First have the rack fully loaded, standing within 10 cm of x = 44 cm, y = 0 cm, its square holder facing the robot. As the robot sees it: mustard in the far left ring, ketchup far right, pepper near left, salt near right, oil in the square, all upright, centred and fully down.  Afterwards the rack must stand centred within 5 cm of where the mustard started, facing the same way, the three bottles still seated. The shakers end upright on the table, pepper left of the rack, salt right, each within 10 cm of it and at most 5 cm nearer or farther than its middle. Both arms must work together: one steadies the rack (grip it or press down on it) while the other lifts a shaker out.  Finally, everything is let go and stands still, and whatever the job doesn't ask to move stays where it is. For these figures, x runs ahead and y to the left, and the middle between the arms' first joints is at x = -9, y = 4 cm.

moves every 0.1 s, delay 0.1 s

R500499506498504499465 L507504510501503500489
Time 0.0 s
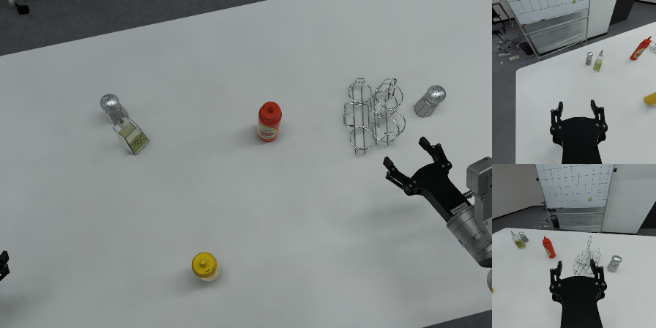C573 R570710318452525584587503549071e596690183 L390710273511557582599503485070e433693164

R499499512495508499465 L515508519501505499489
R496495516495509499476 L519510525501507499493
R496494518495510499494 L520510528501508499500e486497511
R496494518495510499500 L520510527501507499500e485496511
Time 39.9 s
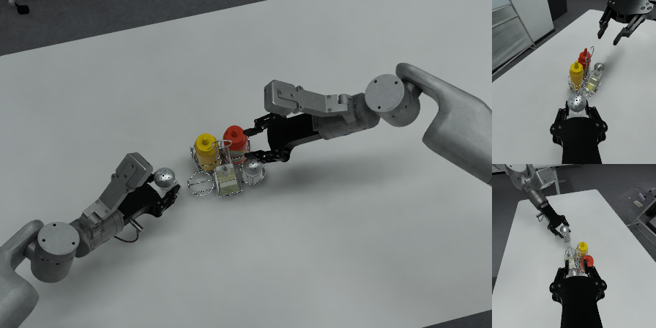C573 R500709321419558493492500600036e615655275 L464730308552562559575499434038e394653209

R493497505500496500500 L505501491
R494498505500497500500 L503500493500501500490
R495499504501498500500 L502500495
R496499504501498500500 L501500496
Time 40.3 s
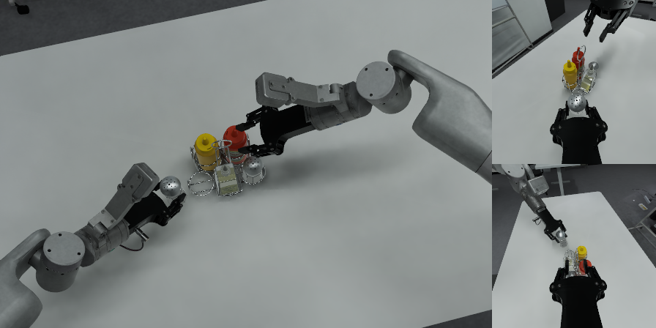C573 R497708323419558490487500599036e611655278 L466731305553561558574499433038e393653207

R496499503 L501500496500501501490
R496499503500498500500 L501499496
R496500503 L501499496e500503494
R497500504 L500499498e500504495
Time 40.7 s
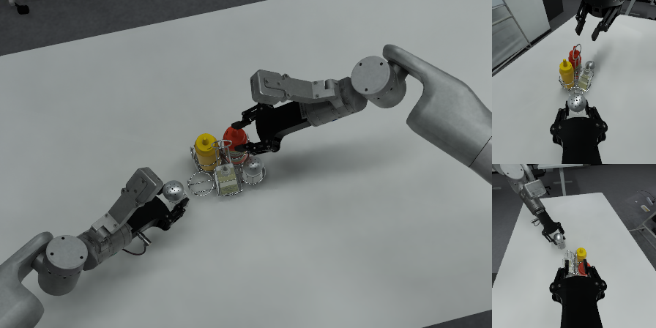C573 R495708324419558488485500599036e609655280 L467731303554562557573500432038e393653207

hold
L498499501
L498498501
L498498501
L498499501
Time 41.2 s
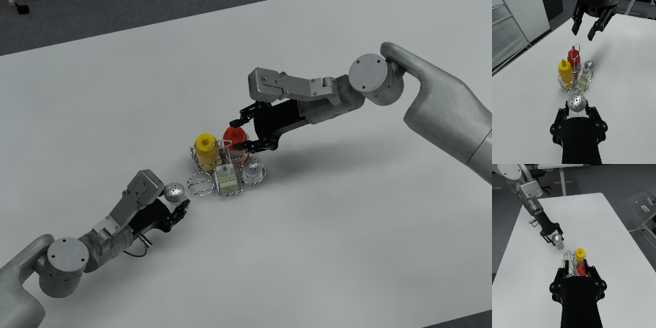C573 R495708324419558488485500599036e608655280 L467731303554562557573500432038e394655207

L499499501
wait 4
L508500509
L516500517
L524498521
L524499522
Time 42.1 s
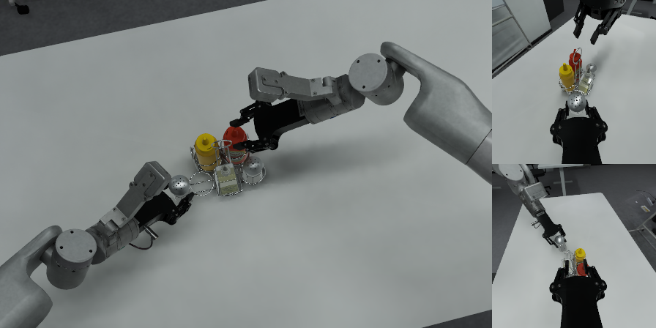C573 R495708324419558488485500599036e608655280 L472731308553562558574500432038e395656211

L519501517
L514504512
L507511506
L504516501
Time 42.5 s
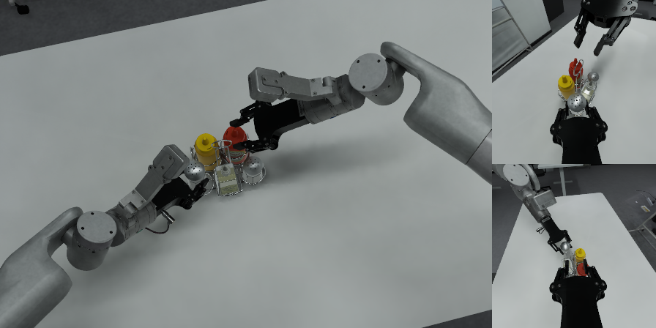C573 R495708324419558488485500599036e608655280 L477732314553562558574500432038e398660217

L502520498e505513499
L502519498e505513499
L502520498
L502522498
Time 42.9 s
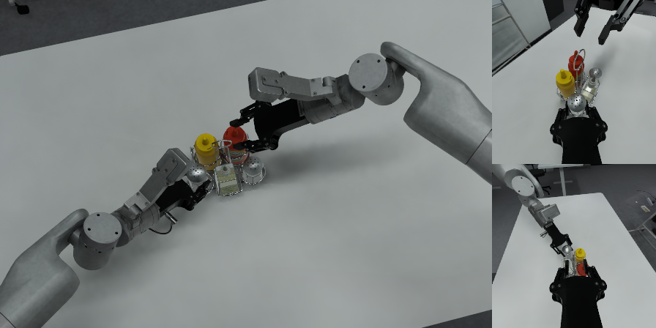C573 R495708324419558488485500599036e608655280 L477741314553562558574501432038e400664218

L503520497
L503515497
L503508498500501499514
L502504498500501499509
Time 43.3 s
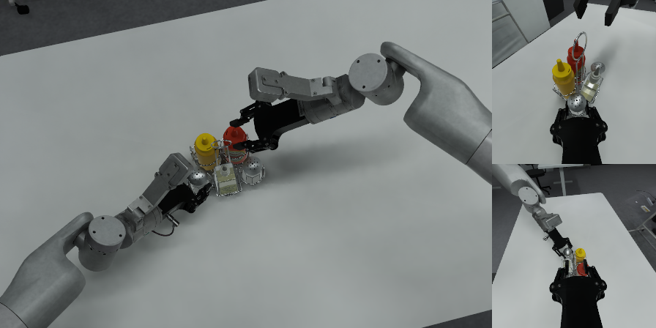C573 R495708324419558488485500599036e608655280 L477745314553561558574500432039e401666219

L502502498500501500506
L502502498
L503502498
L503502498
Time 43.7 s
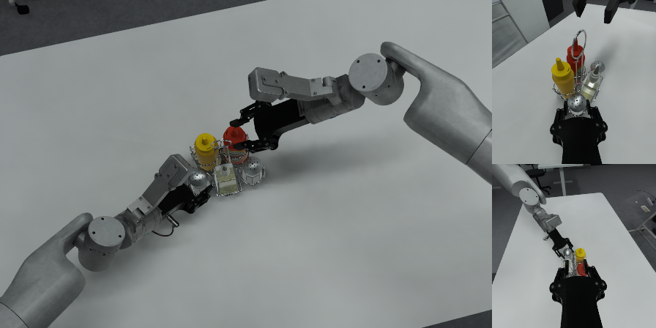C573 R495708324419558488485500599036e608655280 L477745314554561558573500432046e401667219

L502502499
hold
L495495494
L490489489
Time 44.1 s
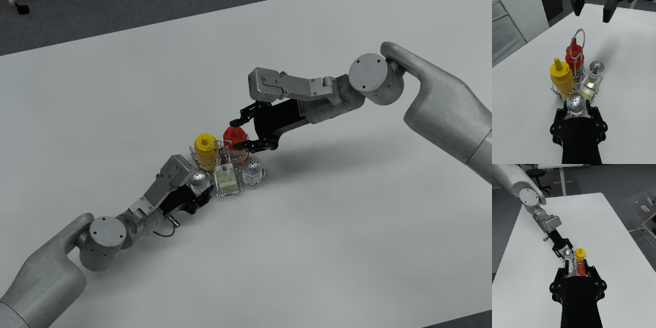C573 R495708324419558488485500599036e608655280 L477744312554561557573500431046e400665216

L483483485
L480479483
L482483476
L486489470
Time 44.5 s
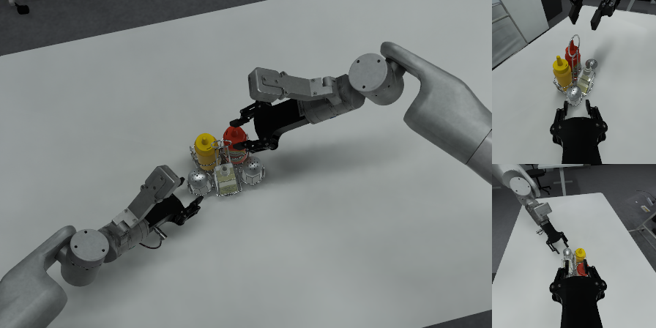C573 R495708324419558488485500599036e608655280 L470737303554561558573500431046e396660208

L489494469e492490470
L490498468e493490470
L491499465
L492499466
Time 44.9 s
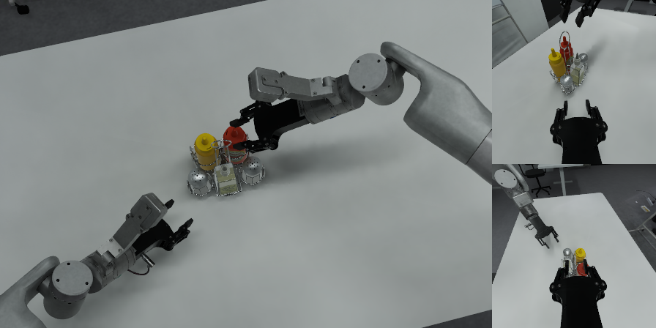C573 R495708324419558488485500599036e608655280 L468736292554561558573500431046e393655198

L491499466
L491498465
L491499467
L492499466
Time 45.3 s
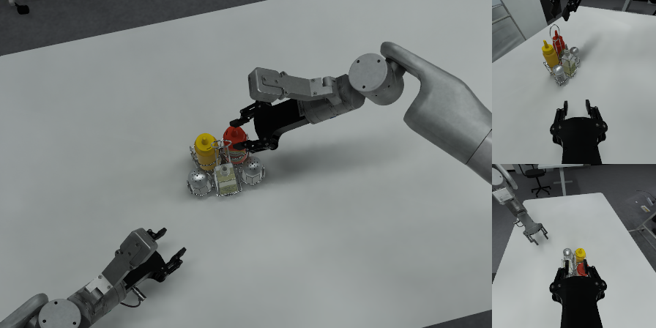C573 R495708324419558488485500599036e608655280 L465735276554561558573500431046e392647187

L492499465499501500500
L492500466
L492500470
L493500473
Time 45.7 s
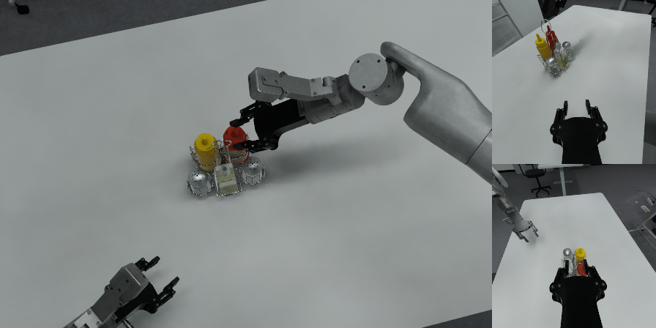C573 R495708324419558488485500599036e608655280 L462735263555561557572500430046e392640180

L494500477
L495499481
L496499486
L496500489
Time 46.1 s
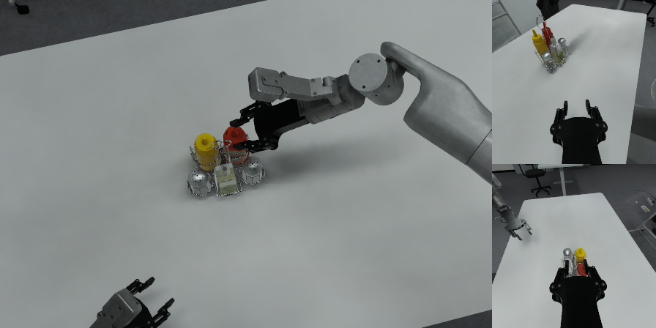C573 R495708324419558488485500599036e608655280 L461734257555561557572500430046e393636177

L497500491
L497500492
L498499494
L498500494
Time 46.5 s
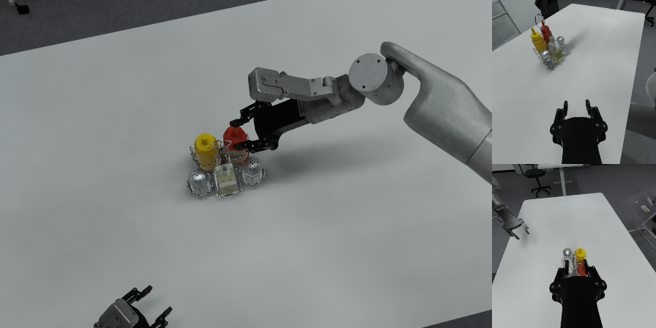C573 R495708324419558488485500599036e608655280 L460734254555562557572500431046e393633176

L498500494
L498500494
L498499495
L498499498
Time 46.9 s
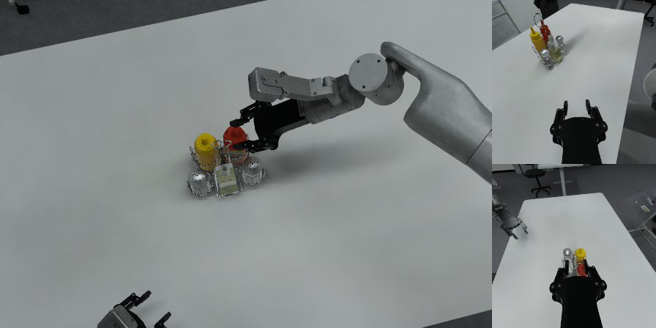C573 R495708324419558488485500599036e608655280 L460734252555562557572500431046e393632175

L499500499
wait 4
R491506498500499501500
R482512497
R478517495
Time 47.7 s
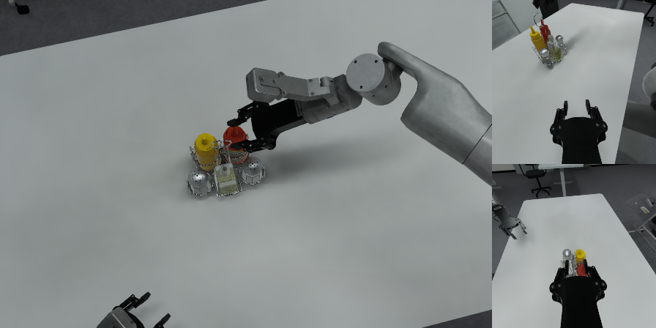C573 R492710324419557487484500599036e606657281 L460734251555562557572500431046e393632175

R477517495
R479516495
R481515495
R489509497500500500464
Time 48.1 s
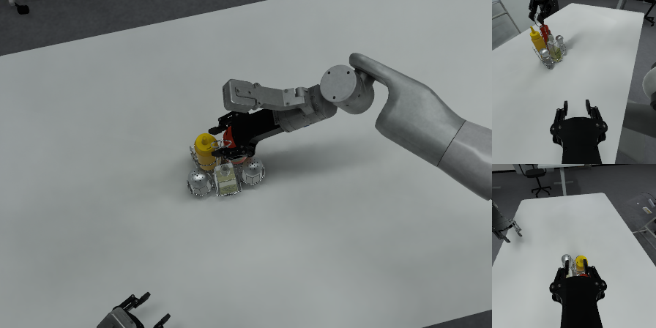C573 R484716323419557487484500599036e601660283 L460734251555562557572500431046e393632175

R496504498500500500464
R500502500500500500477
hold
hold
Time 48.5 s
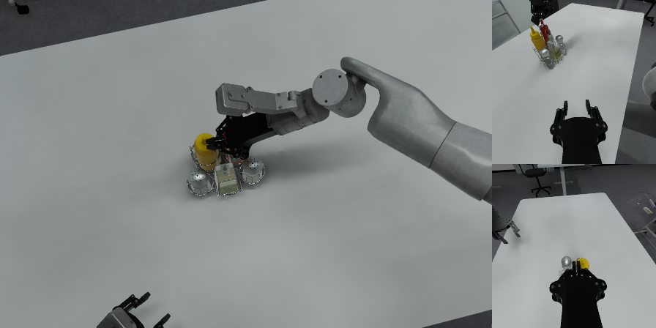C573 R482716322419557487484500599003e600660283 L460734251555562557572500431046e393632175

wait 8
R500493499
R500484499
R499481490
R495479483
R493484473e511505492
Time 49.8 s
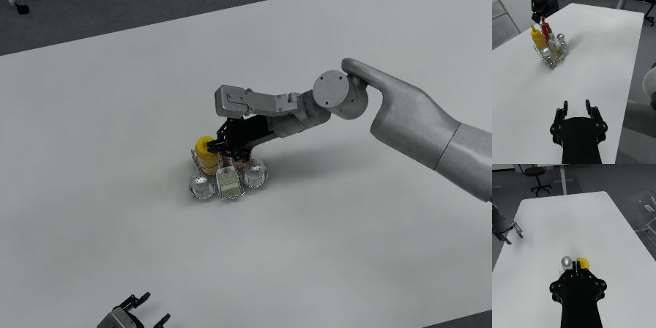C573 R482713318420558487484501599003e602660282 L460734251555562557572500431046e393632175

R493490467e512508490
R494494468
R494494469
R493493468
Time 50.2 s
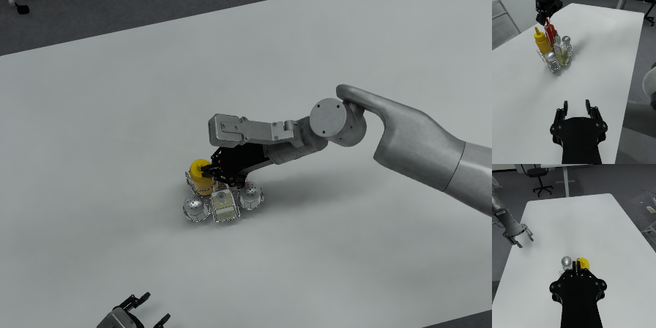C573 R480712304419558488485500599003e606662279 L460734251555562557572500431046e393632175

R493493468
R494494468
R493494467
R494494468e503510492
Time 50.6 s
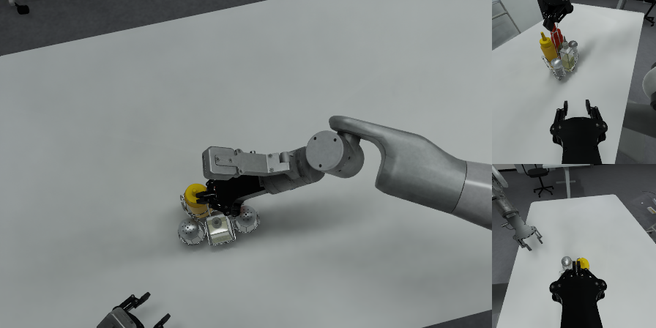C573 R478712291419558487485500599003e608664276 L460734251555562557572500431046e393632175

R494495467e503512492
R493495466
R493495467
R494495472
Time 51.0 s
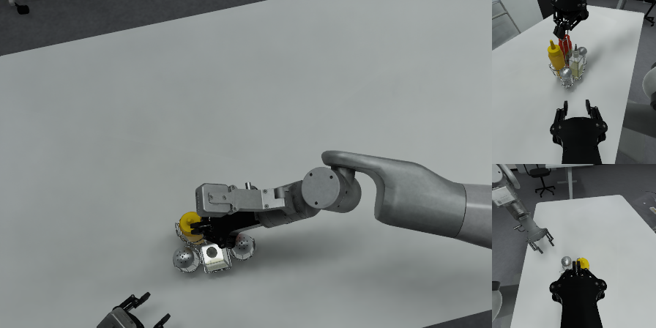C573 R477712280419558488485500599003e609668274 L460734251555562557572500431046e393632175

R495497476
R495496478
R496496483
R497500491
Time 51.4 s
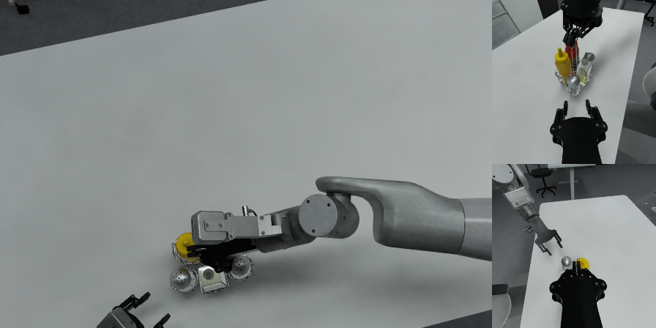C573 R476713271419558487485500599003e609670272 L460734251555562557572500431046e393632175

R497503496
R497504499
R497502499
R498501499
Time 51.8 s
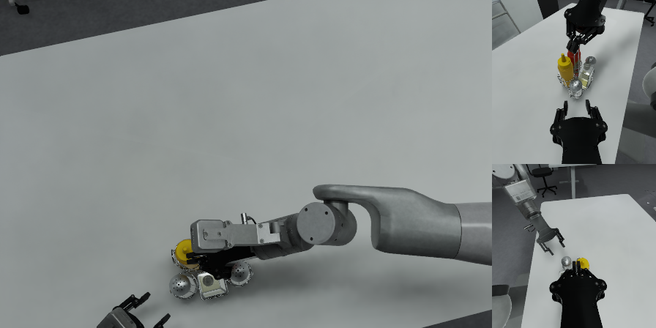C573 R476716270420558487484500599003e609671272 L460734251555562557572500431046e393632175

R498501500
R498502500
R499502500e499505497
Re499504497
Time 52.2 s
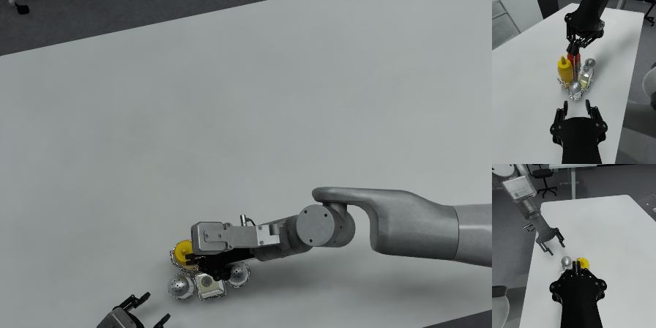C573 R475716270419557487484499599003e609671271 L460734251555562557572500431046e393632175

hold
hold
hold
L505506506
L510513511
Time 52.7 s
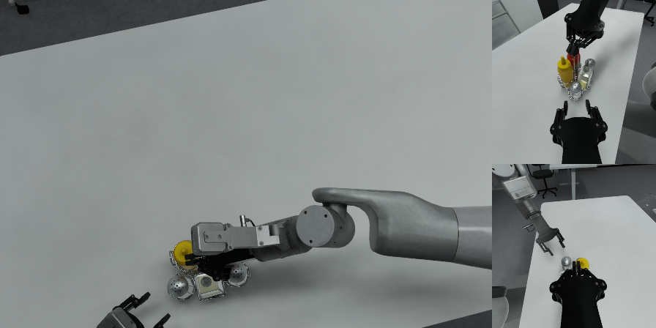C573 R475716270418556487484499599003e609672271 L461736253554562557572500431046e393635177

L514515514
L514515514
L514514514
L514513514
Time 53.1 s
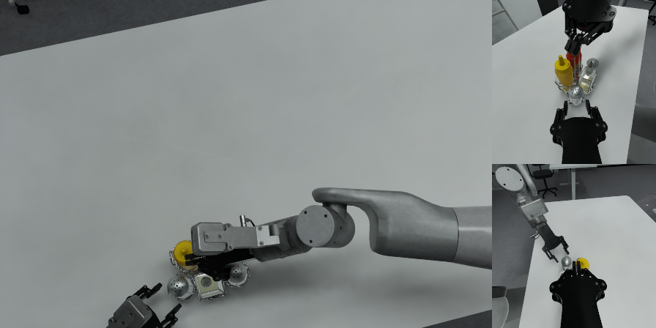C573 R475716270418556487484499599003e609672271 L466742258554562557572500431046e392643182

L513512514
L512511513
L507506508501500500478
L502501504501500500478
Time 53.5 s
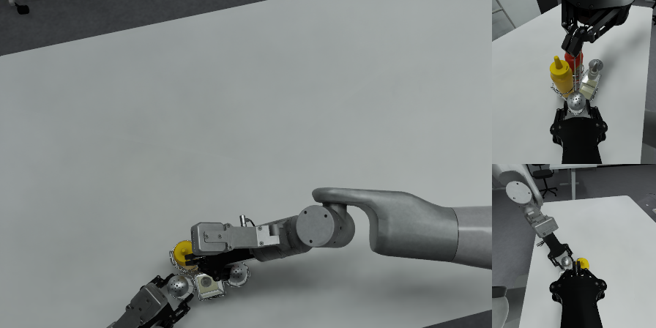C573 R475716270418556487484499599003e609672271 L469746261554562557572500431039e392648186

L500500501500500500485
L500500501500500500487
L500500501500501500487
L501500501500501500487
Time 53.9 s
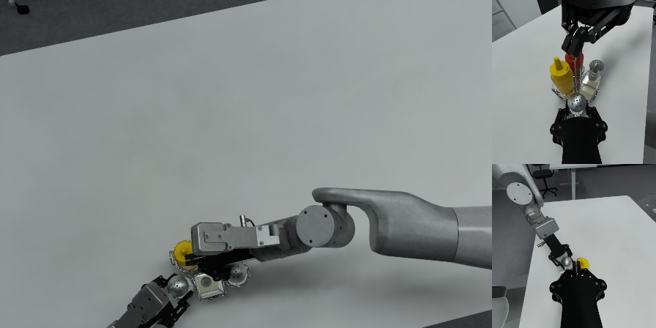C573 R475716270418556487484499599003e609672271 L469746261555562557572500431037e392649186

hold
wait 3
L500491500
L500482500
L499476501
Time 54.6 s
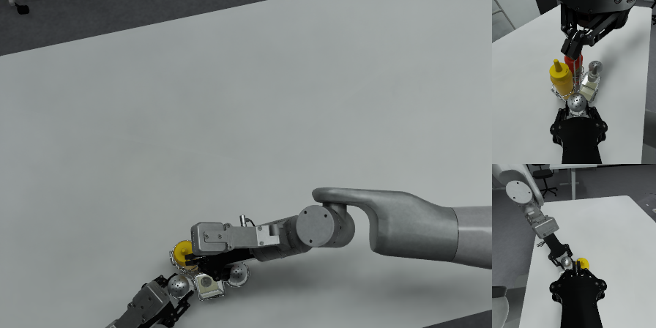C573 R475716270419556487484500599003e609672271 L470741261555562556572500430037e392646184

L499474501
L493473500
L487472500
L475483499
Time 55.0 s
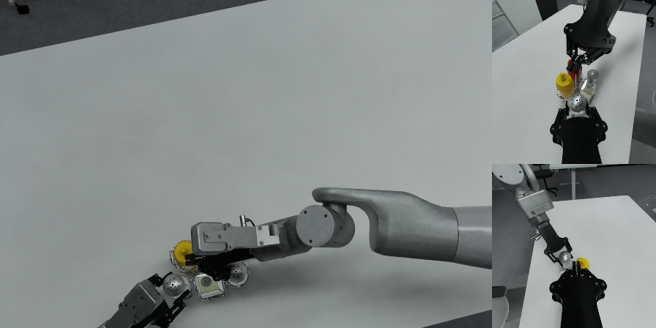C573 R475716270419557487484500599003e609672271 L466731261555561556571500430037e392638179

L466494499
L471500499
L472504499
L469508498
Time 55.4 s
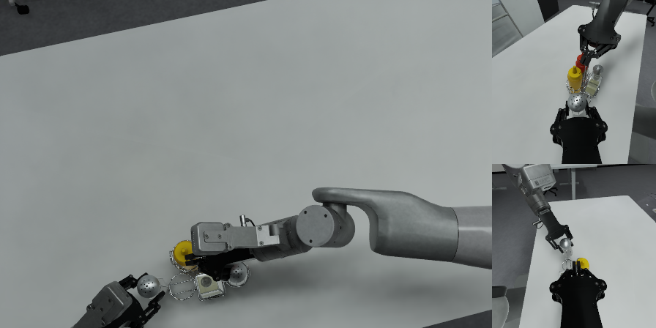C573 R475716270419557487484500599003e609672271 L456731260556561556571500430037e393634176

L476521499
L490529499
R500501501500500499528 L501529497
R500501501500500499528 L501526497
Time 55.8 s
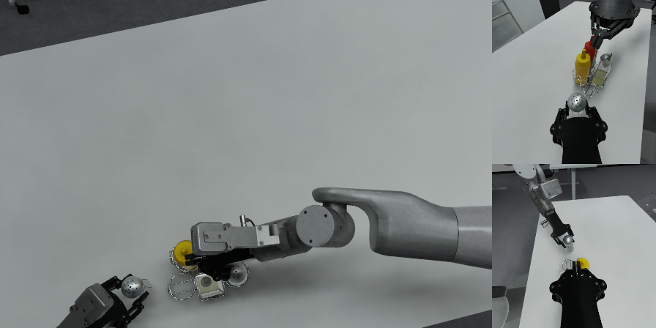C573 R476718270420558487484500599008e609672271 L450741260555562557572501430037e392637178

R497496500500500502521 L502519498
R496494499500500502505 L502513498
R507490500 L501506498500500499519
R517485501 L501502498500500499519
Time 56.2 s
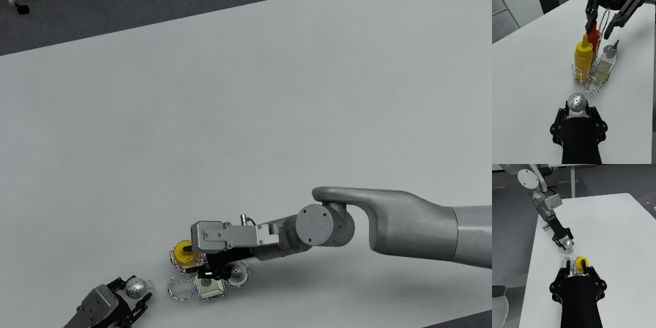C573 R477715270419557487484501599029e612670270 L450746260555561557572500430046e392642181

R527483505 L501500498500500500515
R531483505 L501500498
R524487505 L502501498
R521505499501507501519 L496495494
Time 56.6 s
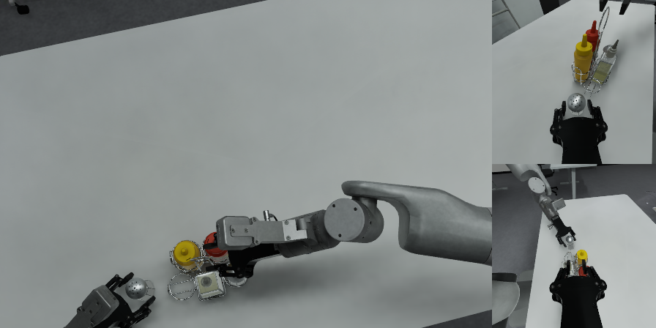C573 R487710271419558487484501599029e620665265 L450746260555561557572500430055e392641181

R522518493501513502519 L491490490
R523524487498512501512 L489489490
R521525487498512501500 L488485488
R522528488499513501500 L486479486
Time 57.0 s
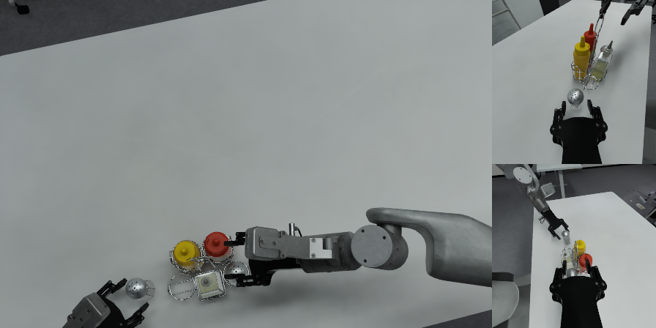C573 R495718270416554505505498600048e628662256 L446741255555561556571500430055e393635177

R522529484498512501500 L485478487500501500500
R521528485498512501500 L498473498500506500480
R521527486498512501500 L509468507501511500480
R521527486498512501500e507503480 L514465512502512499487e501489500
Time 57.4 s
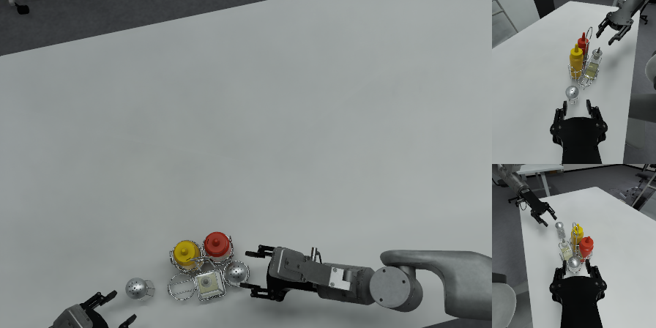C573 R504728266417552520523498597048e632661249 L447729254562561550563499422038e394629173

R517523488499510501500e505504483 L514467513502512499500e500492502
R513519489498507501500 L517471509501513499500
R511515492498506500500 L517470512501512500500
R507509495499504500500 L511479510502507500500
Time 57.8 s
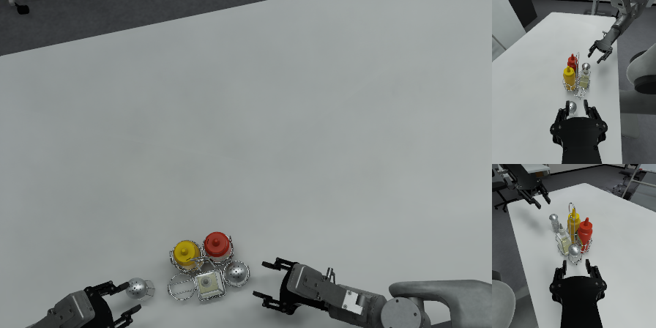C573 R509735263419552528533500594048e633662245 L453718257570560539549499413036e394628173

R502503496 L515481512502508499500
L523480513501512499500
L525477517503513499500
L524483516502512499500
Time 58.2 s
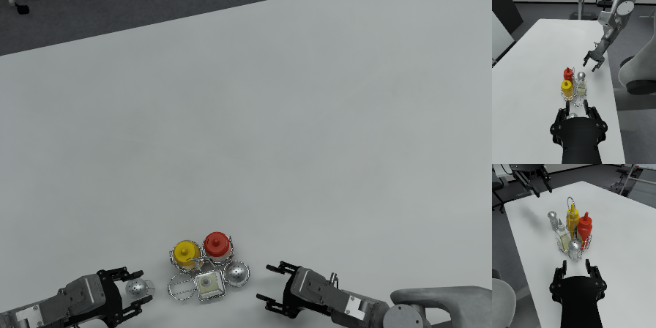C573 R509736262419552528533500594048e633662244 L461711262576559527535499406036e393634177

L522489516502510499500
L520492515502508499500
L516494512501507499500
L511495509501505499500
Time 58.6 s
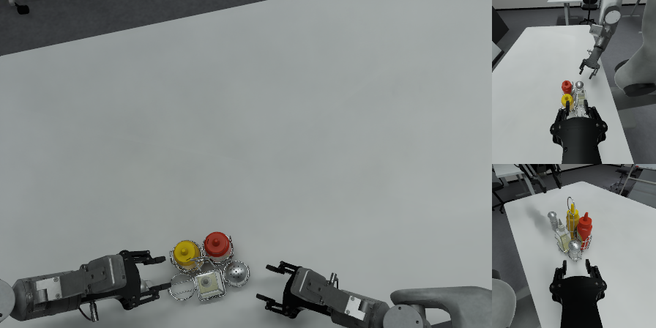C573 R509736262419551528533500594048e633662244 L469709266580558519524499403036e391641184

L509496507501504500500
L508498506501504500500
L507498506501503500500
L505499505
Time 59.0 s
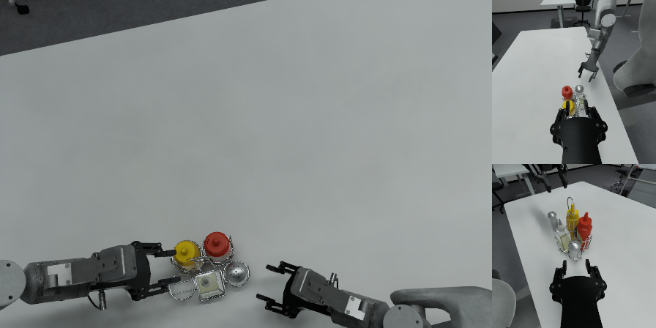C573 R509736262419551529533500594048e633662244 L471708268580558515519499402036e391645188

L505498505501502500500
L505499504
L505499504501502500500
L504499504
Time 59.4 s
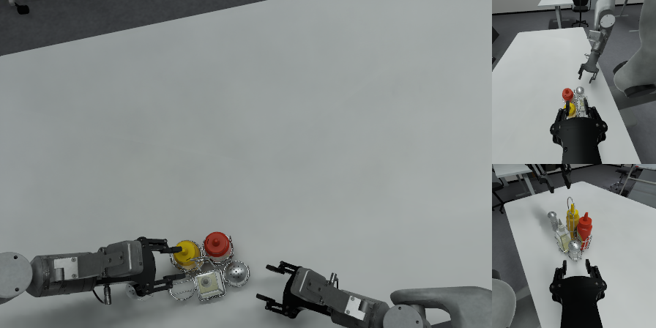C573 R509736262419551529533500594048e633662244 L473708269581557514517500401036e391647190

L503499504
L501499502
hold
hold
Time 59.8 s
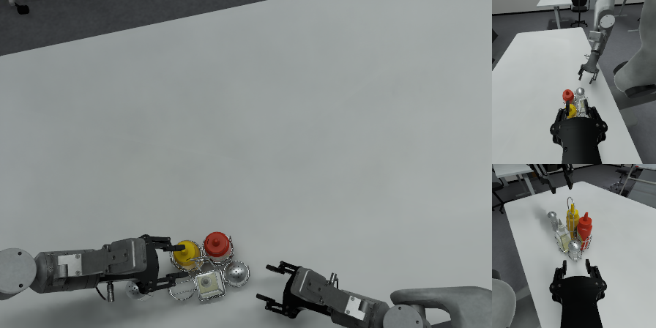C573 R509736262419552528533500594048e632665245 L474708270581558514517501401036e392649192

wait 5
R492506503 L508506502
R484511506 L517512503
R479512508 L524515501
R478512509 L524516500
R479511509 L523515500
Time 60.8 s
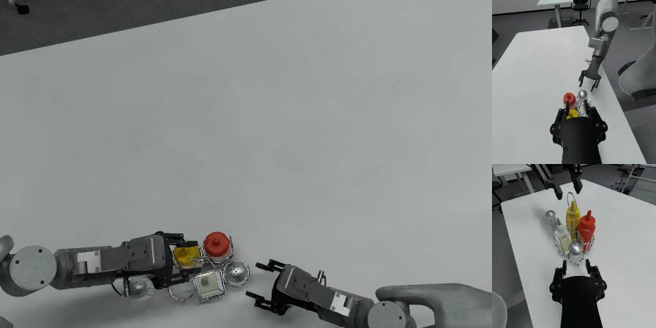C573 R502741264419552528533500594048e628671246 L481713272580558515517501401036e392653195

R480510508 L521514500
R482509508 L512508499499500499463
R483508507 L504503498499500499463
R490504505500500500476 L500502499499500500476
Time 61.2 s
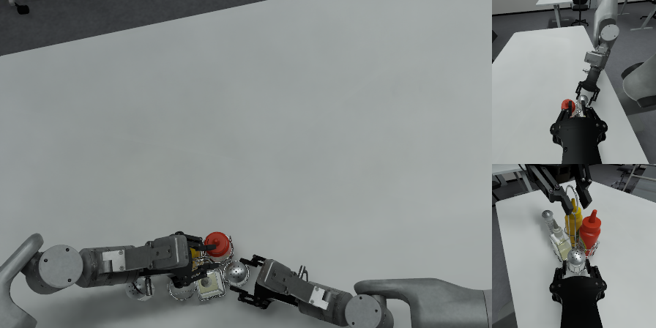C573 R495745267419552529534500594048e623677247 L486716272581557514517501401005e393656198

R496500502500500500476 L500501499499500500495
R499500501500500500484
R500500501500500500488
R500500501500500500488
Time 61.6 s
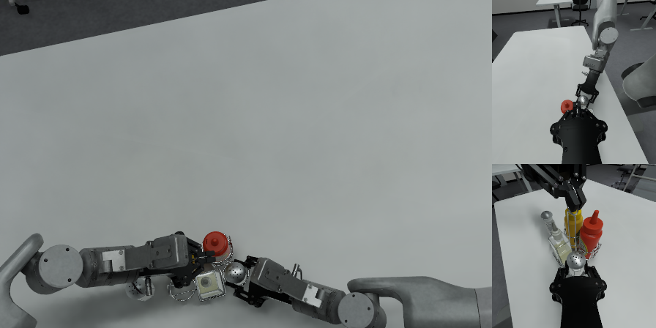C573 R494746267419551529534500594037e622679247 L486716272581557514517500401003e393657198

R500500501501500500488
hold
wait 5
R500491500
R500482500
